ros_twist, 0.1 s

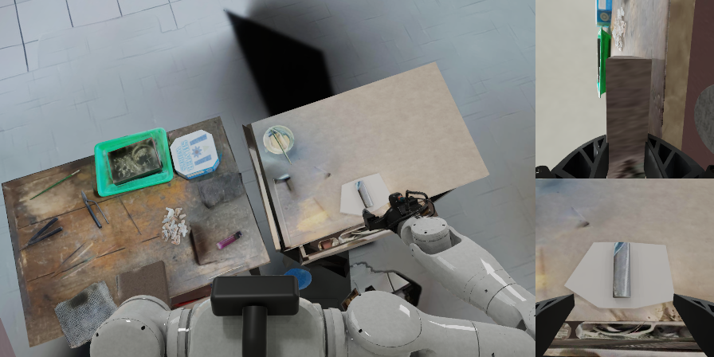R 321 -342 103, 55 21 -81, 35 -94 0, 88. L 48 326 36, 94 29 -19, -18 -6 -98, 28. Camera 39 -23 1246, 31 1 -95, 0 -100 -1

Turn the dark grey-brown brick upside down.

right_twist: {linear: {x: 0.000, y: 0.000, z: 0.000}, angular: {x: 0.00, y: 0.00, z: 0.00}}
right_gripper: {position: 0.089}
left_twist: {linear: {x: 0.027, y: 0.009, z: 0.065}, angular: {x: 0.00, y: 0.00, z: 0.00}}
left_gripper: {position: 0.000}
